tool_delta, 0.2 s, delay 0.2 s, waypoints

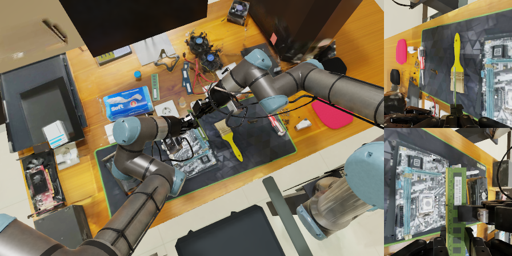R 13 919 364, -64 70 -31, -63 -71 -31, 29. L 11 915 328, 64 71 31, -63 71 -32, 3. Camera 1082, 0 95 33, 100 0 0

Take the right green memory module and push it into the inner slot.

R500499500500499500516 L500500500500500500497
